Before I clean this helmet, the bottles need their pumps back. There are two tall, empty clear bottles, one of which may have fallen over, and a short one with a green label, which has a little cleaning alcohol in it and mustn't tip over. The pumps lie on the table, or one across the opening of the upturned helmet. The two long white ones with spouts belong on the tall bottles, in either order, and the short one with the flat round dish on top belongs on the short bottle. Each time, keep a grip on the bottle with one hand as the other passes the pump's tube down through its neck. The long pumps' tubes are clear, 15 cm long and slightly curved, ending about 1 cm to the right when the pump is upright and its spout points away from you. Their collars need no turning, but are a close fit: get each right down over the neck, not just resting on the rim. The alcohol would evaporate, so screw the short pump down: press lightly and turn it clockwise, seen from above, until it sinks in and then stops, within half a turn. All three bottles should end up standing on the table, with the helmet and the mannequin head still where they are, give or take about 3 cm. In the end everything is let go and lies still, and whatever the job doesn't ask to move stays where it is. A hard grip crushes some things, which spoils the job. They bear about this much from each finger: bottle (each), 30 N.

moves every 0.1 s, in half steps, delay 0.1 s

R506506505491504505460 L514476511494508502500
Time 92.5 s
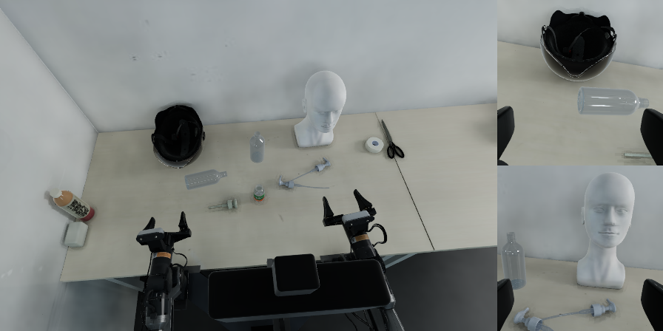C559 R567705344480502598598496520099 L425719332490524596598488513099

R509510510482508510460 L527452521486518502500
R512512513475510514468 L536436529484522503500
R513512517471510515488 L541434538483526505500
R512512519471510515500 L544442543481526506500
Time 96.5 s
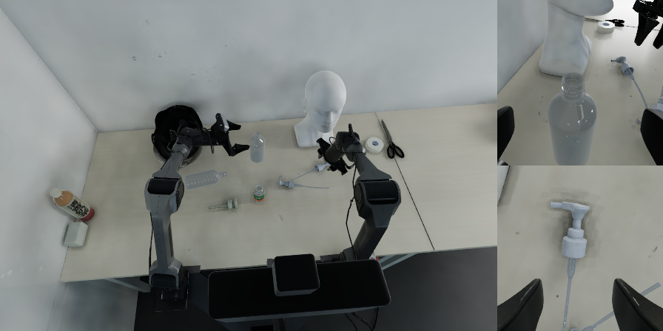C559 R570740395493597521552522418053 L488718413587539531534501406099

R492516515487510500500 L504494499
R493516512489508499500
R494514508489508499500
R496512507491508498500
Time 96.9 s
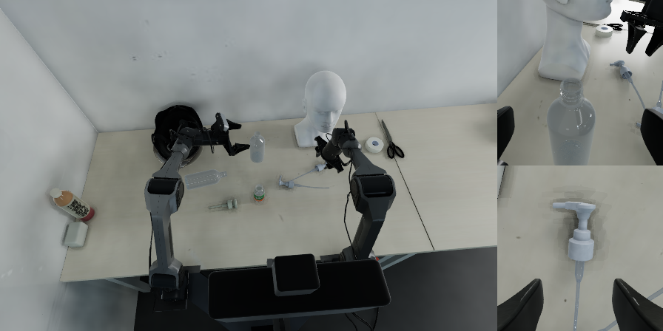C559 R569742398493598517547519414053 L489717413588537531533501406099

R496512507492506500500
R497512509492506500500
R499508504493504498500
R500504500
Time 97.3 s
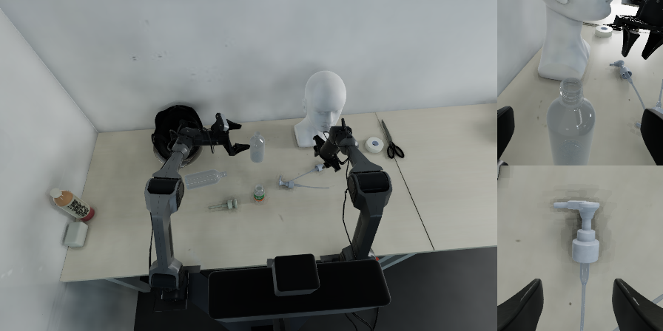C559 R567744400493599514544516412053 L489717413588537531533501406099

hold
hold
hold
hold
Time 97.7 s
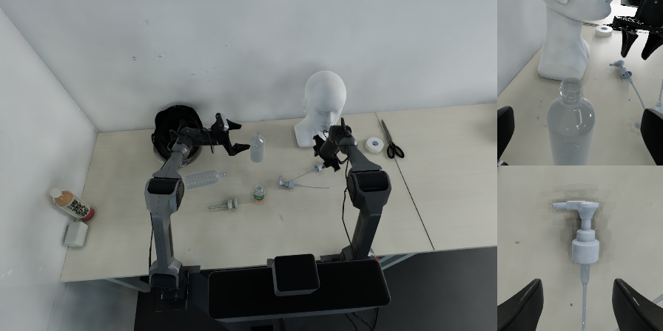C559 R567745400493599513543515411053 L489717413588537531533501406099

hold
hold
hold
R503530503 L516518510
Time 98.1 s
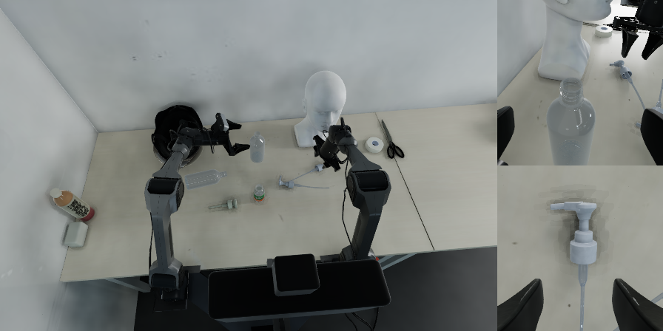C559 R568745400494599512543514411053 L489717413588537531533501406099

R506560507 L532536517
R508562506 L533538519
R507568508 L539540519
R508564512 L539536519
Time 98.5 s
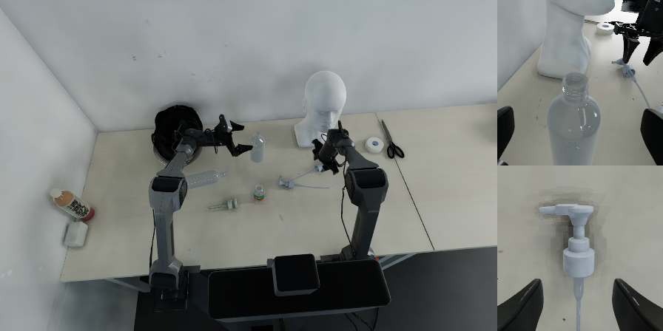C559 R568752400494599511543512411053 L492722415588537530533500405099

R508560514 L537534518
R507544510 L529526514
R506524507 L524522511
R504510505 L522518512
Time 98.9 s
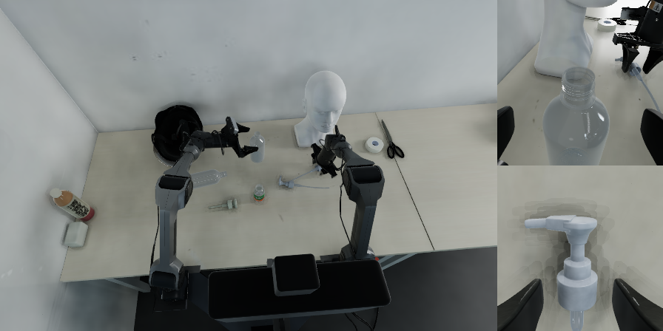C559 R569761401495599511544512411053 L497728418588537530533500405099

R503506503 L522516510
R503504503 L519516509
R503504503 L519514507
R505504503 L516512506
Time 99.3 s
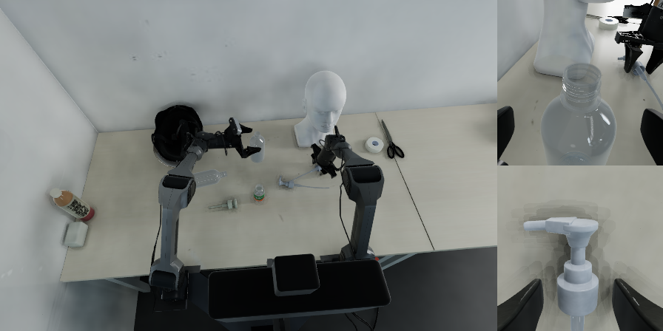C559 R569761401495599511544512411053 L500731419588537530533500405099

R504504501 L516512506
L516512506
L514508504
L509504503
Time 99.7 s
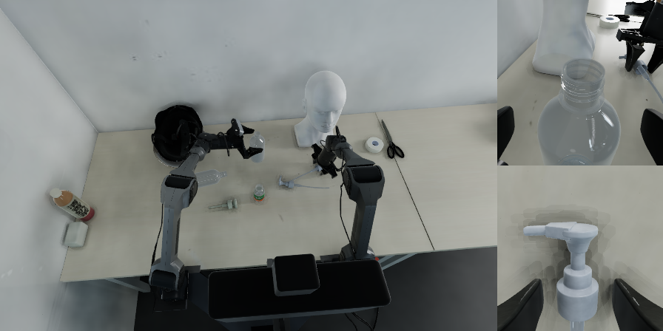C559 R569762402494599512544513411053 L502733419588537530533500406099

L507500504
L505500503
L505500503
L504500501
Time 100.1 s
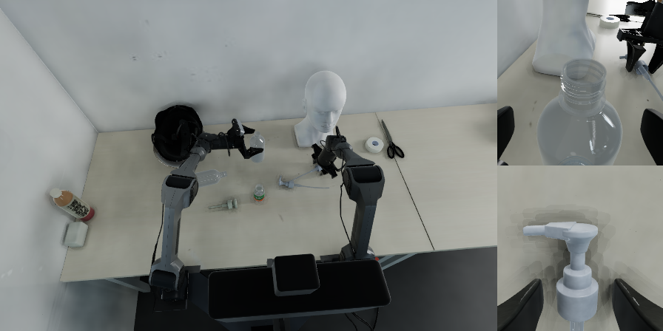C559 R569762402494599512544513411053 L502733420588537531533500406099

L504500501
hold
hold
hold
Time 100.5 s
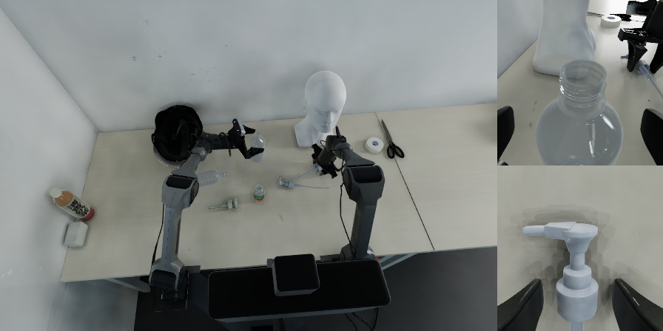C559 R569762402494599512543513411053 L503733420587537531533501406099

hold
R500500500500500500494 L500500500499500498494
R498500501501500502494 L500500500499500498494
R500498500500500500489 L500500500499500498489
R500498500500500500489 L499502498500502500489
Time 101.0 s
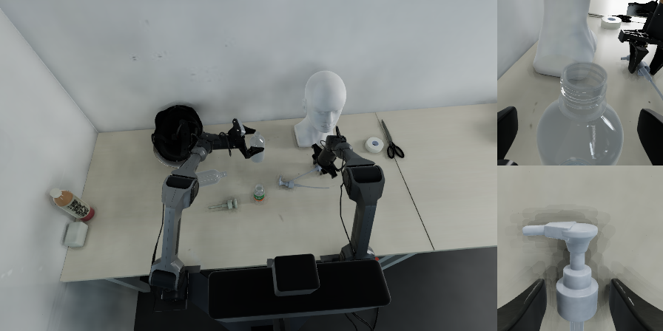C559 R569762402494599512543513411046 L503733420588537531534500406091

R500500500500500500489 L499502498500502500489
R500498500500500500489 L499502498500502500489
R500498500500500500489 L499500498500502500489
R500498500500500500489 L499500498500502500489
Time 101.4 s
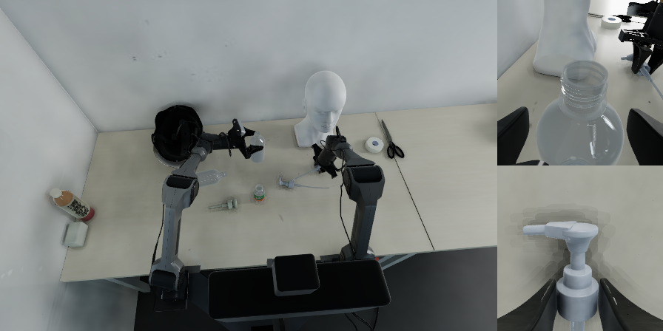C559 R569762402494599512543513411030 L503733420588537531534500406074

R500500500500500500489 L499498498500502500489
R500500500500500500494 L498500501500500500489
R500498500500500500494 L498500501500500500489
R500500500500500500494 L498500501500500500494
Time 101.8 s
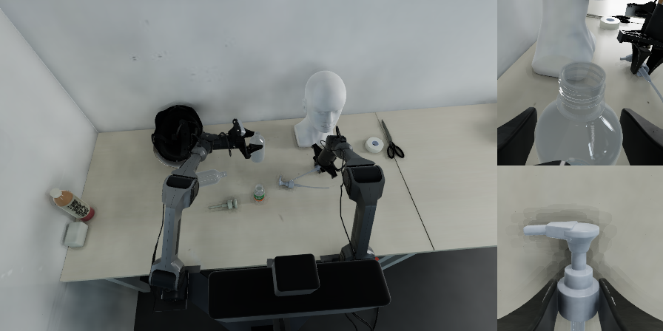C559 R569762402494599512543513411029 L503733420588536531533500406063

R500500500500500500505 L500500500500500500494
R507496504500512500500 L500500500500500500494
R517494509500524500500 L500500500500500500505
R505466509511514497500
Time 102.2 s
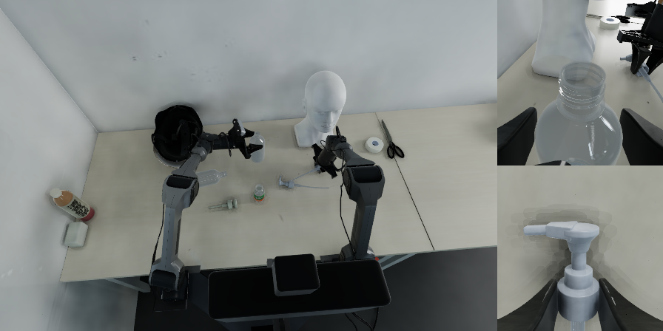C559 R569762402494599512541514410030 L503733420588536531533500406063

R488440508522496491500
R471430509531480486500
R460428512535470485500
R455434511537468485500
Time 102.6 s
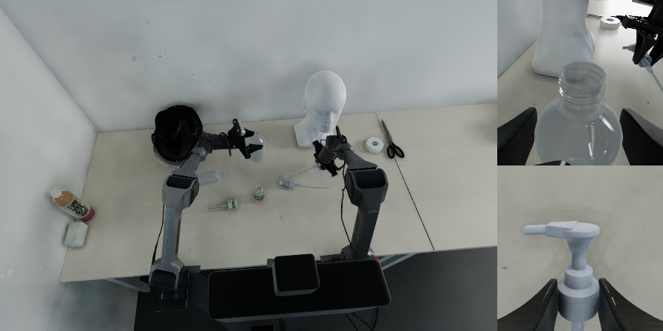C559 R568754402497597522543521412030 L503733420588536531533500406063

R457436511537468485500
R455434511539466484500
R454432514540466486500
R452430513540466488500
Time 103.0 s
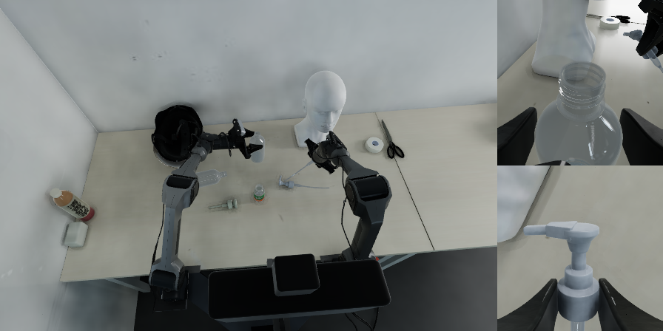C559 R561745403499592540560533427030 L503733420588536531533500406063

R450430513541468490500
R447430512539468492500
R445428512539466492500
R443426511540466494500
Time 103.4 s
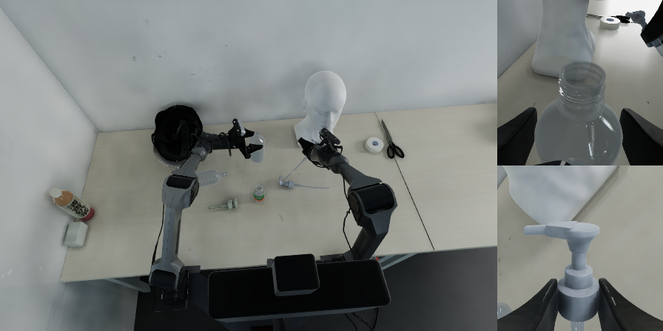C559 R554735405495582557573542446030 L503733420588536531533500406063

R441426512542464494500
R438424510542464494500
R438424510541464496500
R436422509541464498500
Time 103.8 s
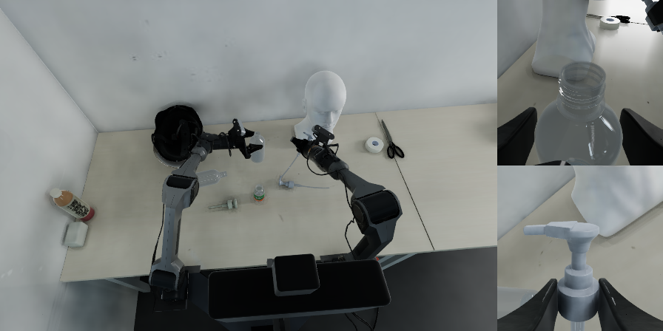C559 R546725407486569571583548470030 L503733420588536531533500406063

R435422507541464498500
R433422506541462496500
R433420506541462496500
R432420504541462496500
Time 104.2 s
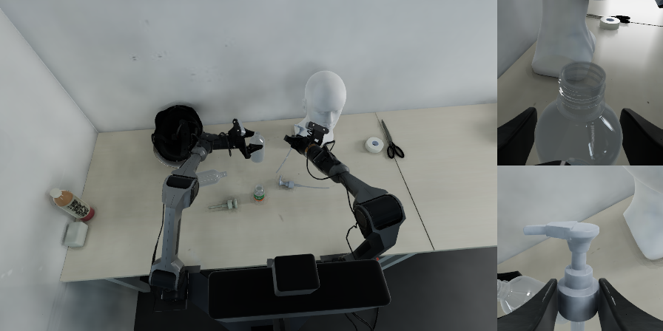C559 R537714409472553580586551496030 L503733420588536531533500406063

R432420504541462496500
R432418504541462498500
R431414506543462497500
R431414508543460497500
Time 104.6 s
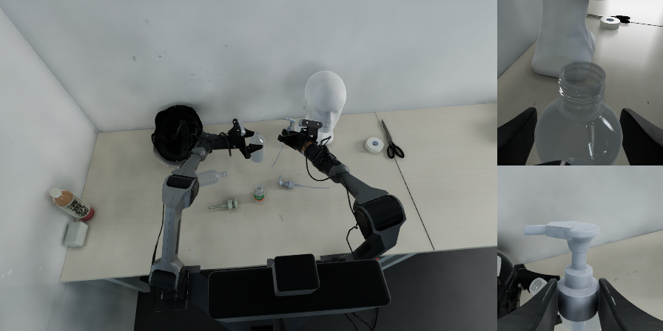C559 R528704410458538582585548522030 L503733420588536531533500406063

R431420508541460498500
R435428507539460497500
R440430508537462497500
R444432507537462497500
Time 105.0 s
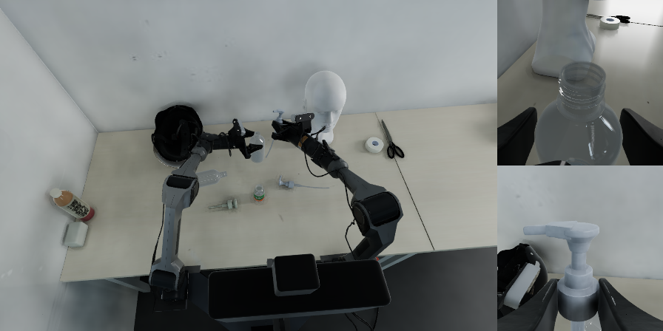C559 R518693412441521578578538549030 L503733420588536531533500406063

R445436506537462497500
R463456503525474499500
R467462502523474499500
R468464505524474497500
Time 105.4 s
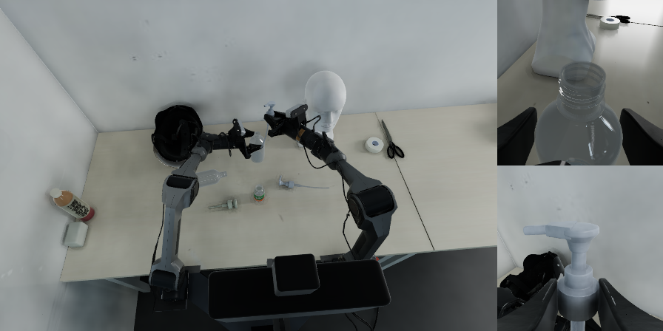C559 R511685413428510569568528568030 L503733420588536531533500406063

R470464505522476497500
R474468504522476497500
R478472503522476496500
R480476504520478496500
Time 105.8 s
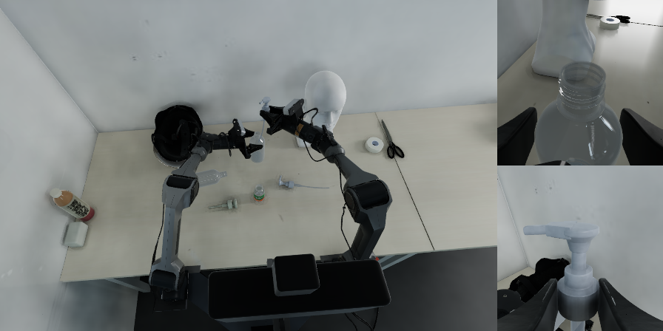C559 R507681415420504560560518578030 L503733420588536531533500406063

R484480503516482497500
R487486506515482495500
R492490509517480495500
R495492510517480495500
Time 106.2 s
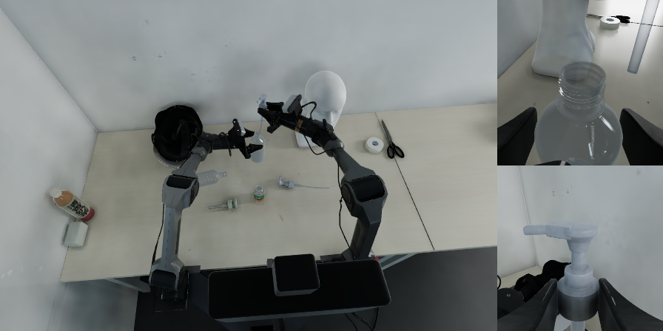C559 R505679417415501552552508585030 L503733420588536531533500406063

R496496507515482495500
R497494503510488497500
R498494499504492499500
R497492497
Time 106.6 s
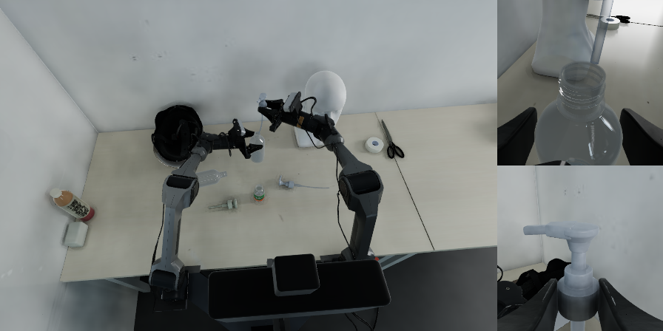C559 R505679419411500545545502589030 L503733420588536531533500406063

R497492497
R497492497
R498492499
R498494499
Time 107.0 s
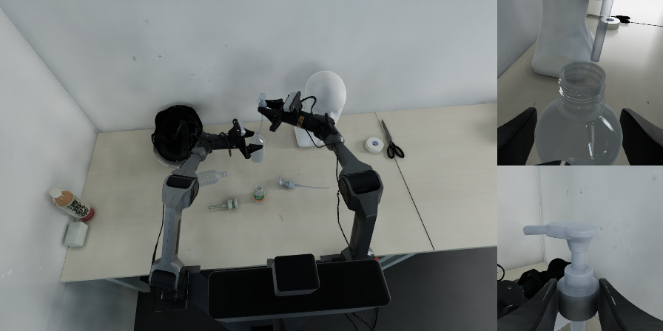C559 R504679418410500544544501590030 L503733420588536531533500406063

hold
hold
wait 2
R495504506
R490510509
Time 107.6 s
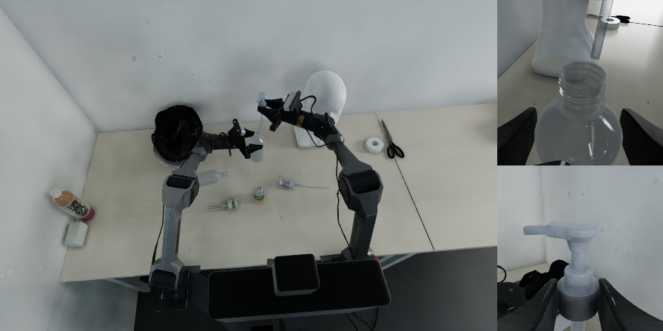C559 R504678418410500543543501590030 L503733420588536531533500406063

R490522509
R487534506
R485554505
R482574503
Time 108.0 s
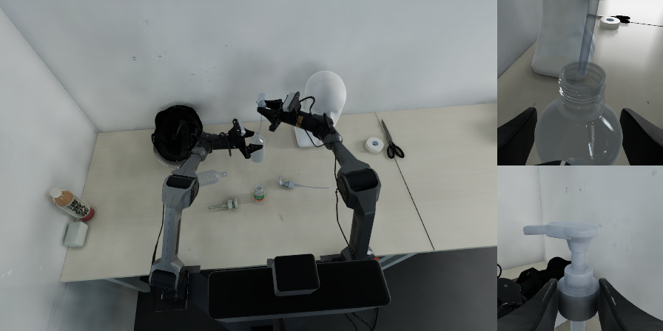C559 R504682420410500544544501590030 L503733420588536531533500406063

R480582502
R482586501
R485586500
R487576500
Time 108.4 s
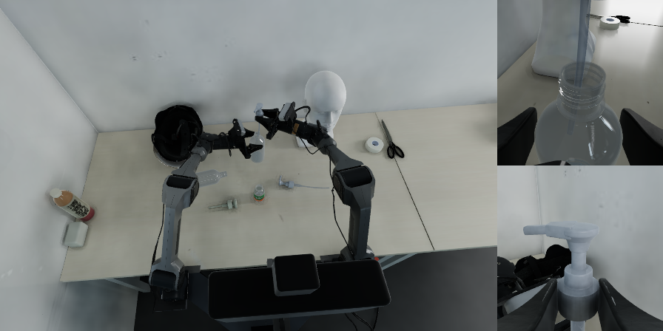C559 R502696421410501544544502590030 L503733420588536531533500406063

R491572498
R493564498
R493554496
R493536496
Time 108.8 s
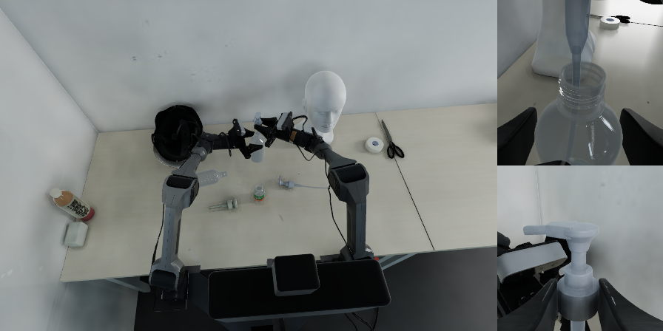C559 R501708421410501544544502590030 L503733420588536531533500406063

R494530493
R496528495
R497530497
R498530499
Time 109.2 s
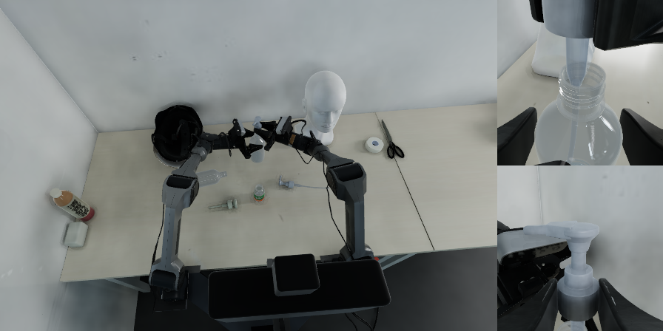C559 R500712421410500543543501590030 L503733420588536531533500406063

R498524499
R499522498
R499522498
R499524498
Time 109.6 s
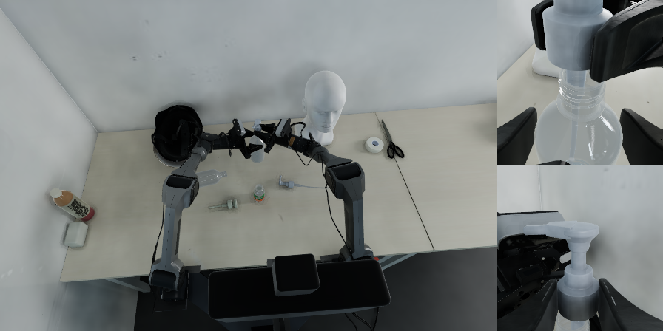C559 R500715421410500543543501590030 L503733420588536531533500406063

R499518498
R499510498
R499506498
R499504498
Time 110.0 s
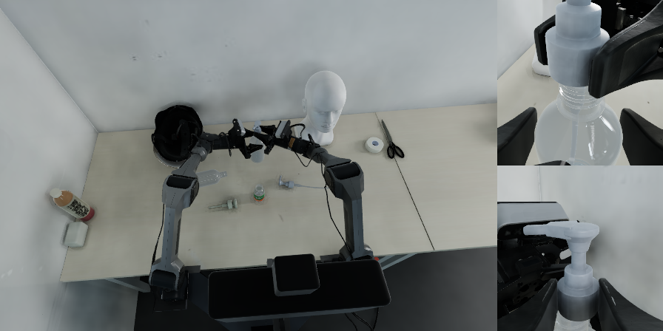C559 R500717421410500543543501590030 L503733420588536531533500406063

R499504498
R499504498
R499504498
R499504498
R499504498
